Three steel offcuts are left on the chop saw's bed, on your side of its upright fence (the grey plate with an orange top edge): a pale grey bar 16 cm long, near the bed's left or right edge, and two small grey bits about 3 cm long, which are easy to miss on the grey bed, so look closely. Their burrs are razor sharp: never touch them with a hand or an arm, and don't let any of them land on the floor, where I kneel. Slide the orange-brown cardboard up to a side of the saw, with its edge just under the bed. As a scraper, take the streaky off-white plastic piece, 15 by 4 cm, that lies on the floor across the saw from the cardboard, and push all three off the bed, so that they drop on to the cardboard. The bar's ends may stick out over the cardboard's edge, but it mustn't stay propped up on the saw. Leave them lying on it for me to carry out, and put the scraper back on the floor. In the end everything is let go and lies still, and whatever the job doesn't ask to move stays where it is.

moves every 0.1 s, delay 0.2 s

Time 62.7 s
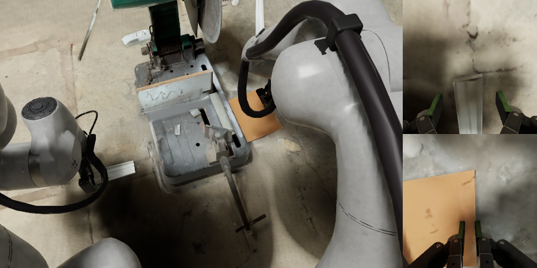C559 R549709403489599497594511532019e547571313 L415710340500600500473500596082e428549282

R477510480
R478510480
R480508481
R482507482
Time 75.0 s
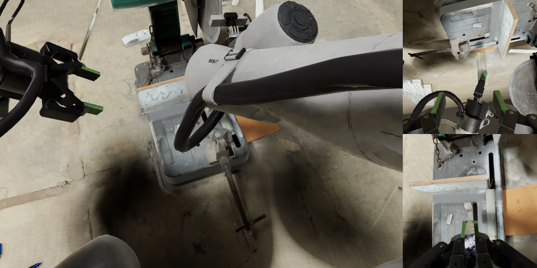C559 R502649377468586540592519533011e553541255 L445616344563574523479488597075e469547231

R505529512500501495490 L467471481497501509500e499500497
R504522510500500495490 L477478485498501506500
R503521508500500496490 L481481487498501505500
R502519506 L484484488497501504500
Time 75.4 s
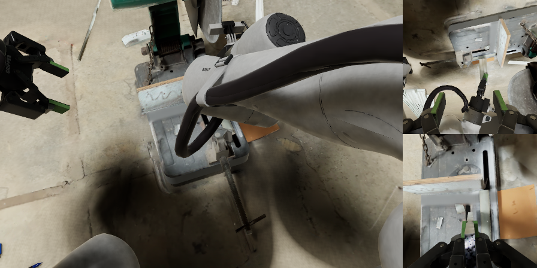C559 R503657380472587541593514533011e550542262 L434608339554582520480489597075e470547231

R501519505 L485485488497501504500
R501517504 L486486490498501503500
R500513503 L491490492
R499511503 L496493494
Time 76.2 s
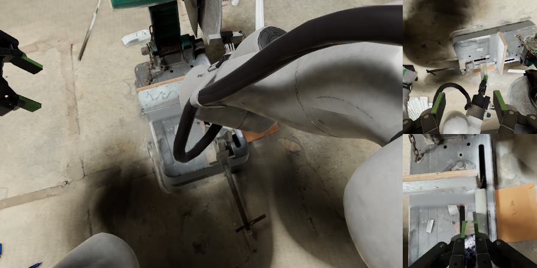C559 R504665381475588541594512532011e547543269 L426602336546587518481490598075e470547231

R498511502 L501498497
R499510502 L500498499
R499510502
R498508502
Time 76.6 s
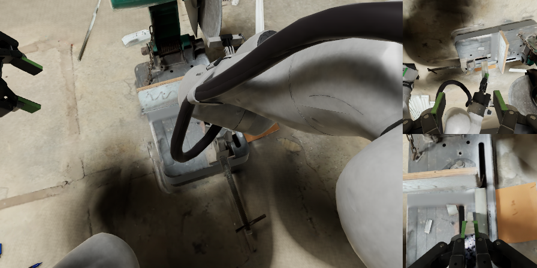C559 R504667381475588541594512532011e546544270 L427602335547586517481491598075e470547231

R498506502
R498506501
R499505501
R499506501
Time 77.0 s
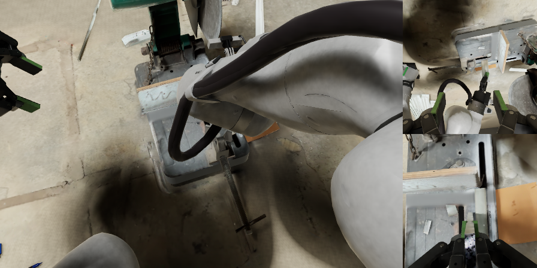C559 R504668381475587542594512532011e546544271 L427602335548586517481491598075e470547231

R499506501
R499505501
R499505501
R500505501
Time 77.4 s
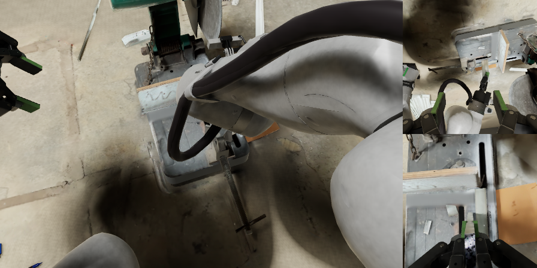C559 R504668381475587542594512533011e546544271 L427602335548586517482491598075e470547231

R500505501
R507506502498500505490
R509506502498500507490
R517506503496499513490
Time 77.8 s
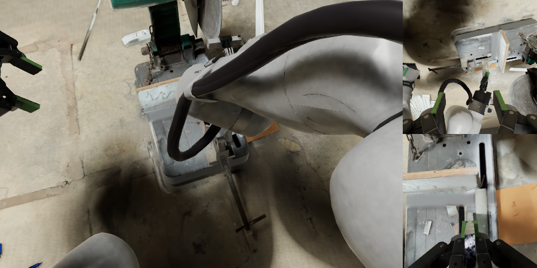C559 R504668382474587542594512533011e546544271 L427602335548586517482491598075e470547231

R530505507499499503490
R541504510503499492490
R548504510506499483490
R552504508508500479490
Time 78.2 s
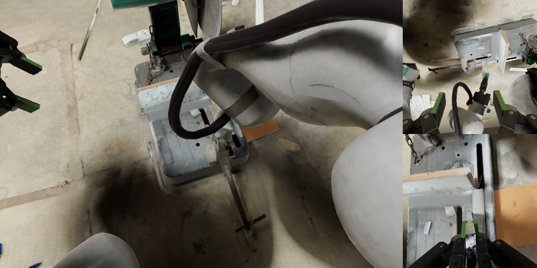C559 R507668383468585541593520532011e546544272 L427602335548586517482491598075e470547231

R542492503506501485490
R531481497503502492490
R502479491502502497490
R478478487502503499490
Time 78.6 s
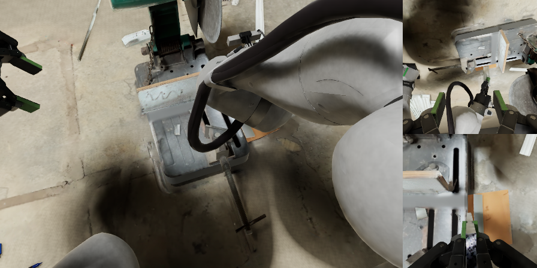C559 R520668388481586547594501535011e547545274 L427602335548586517482491598075e470547231

R469482482
R463487480502503500490
R462489479502503500490
R464490481502503500490
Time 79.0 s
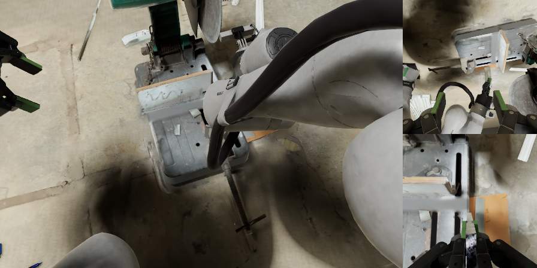C559 R515665388485586549593496536011e549544272 L427602335548586517482491598075e470547231

R462490482502503500490
R461489485502504500490
R464489489502504499490
R464490491502504498490
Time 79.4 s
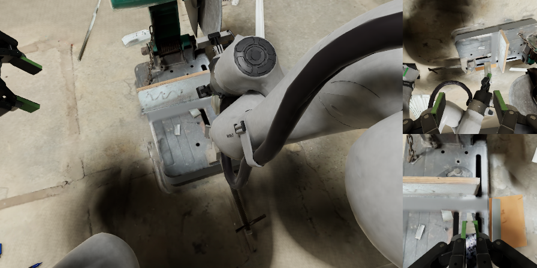C559 R501664383484585550593496537011e549544272 L427602335548586517482491598075e470547231

R464491492502504497490
R464493493502504497490
R465503493502504497490
R466514494503504497490
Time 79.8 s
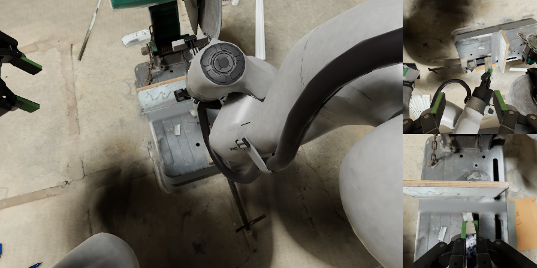C559 R488662380484584551593496537011e547544272 L427602335548586517482491598075e470547231

R480516498502504497490
R491515501502504498490
R501509505502504499490
R505505505502504499490
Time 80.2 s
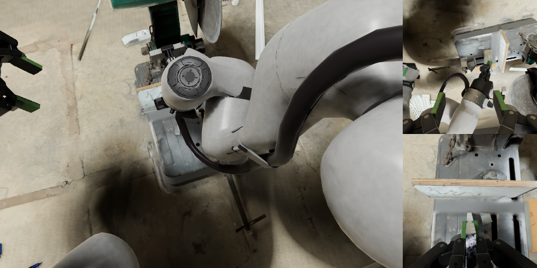C559 R478666377485584552593494536011e545546276 L427602335548586517482491598075e470547231

R507504503502503498490
R508506502502503498490
R516506504502503498490
R524506506501503498490
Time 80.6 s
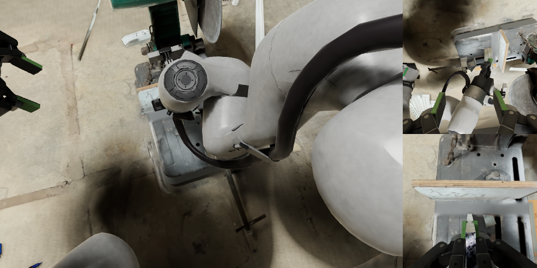C559 R476668377485584552593494536011e544547279 L427602335548586517482491598075e470547231

R538505510501503498490
R550504513501503498490
R558504514500502497490
R562504512500501497490
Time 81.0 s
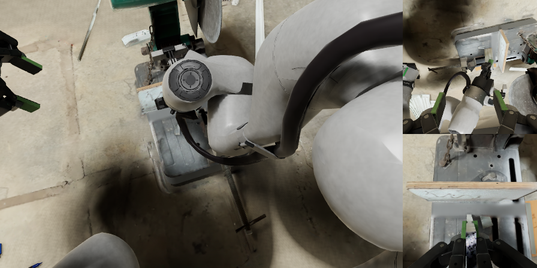C559 R479668379485583553594495534011e545547279 L427602335548586517482491598075e470547231

R562504509500500497490
R561504507500501497490
R552504504500501497490
R544504500499500497490
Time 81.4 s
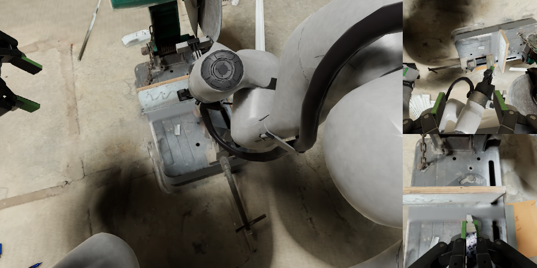C559 R493668386485583554594495534012e548547280 L427602335548586517482491598075e470547231

R535504497499500497490
R530504496499500497490
R528504496499500497490
R528504496499501497490
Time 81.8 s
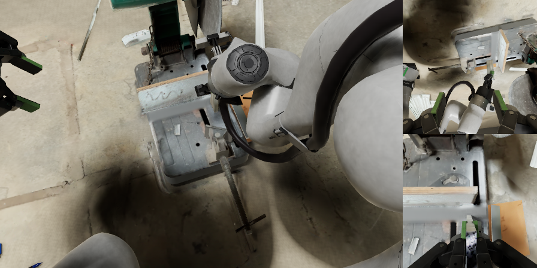C559 R503668389485583554594495534012e551547281 L427602335548586517482491598075e470547231

R529504496
R529504496
R530504497
R530504497
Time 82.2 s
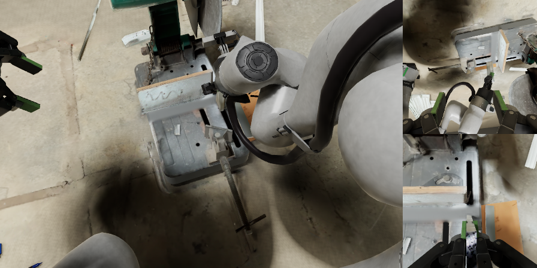C559 R507668391486583554594494534011e552547281 L427602335548586517482491598075e470547231

R526492496
R521483495
R515480491
R497481480
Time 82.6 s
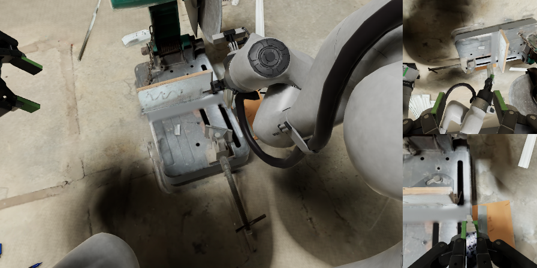C559 R513668393486583554594494533011e553547281 L427602335548586517482491598075e470547231

R483486470499499496490
R480490468499500496490
R475492467498502497490
R472492467498503497490
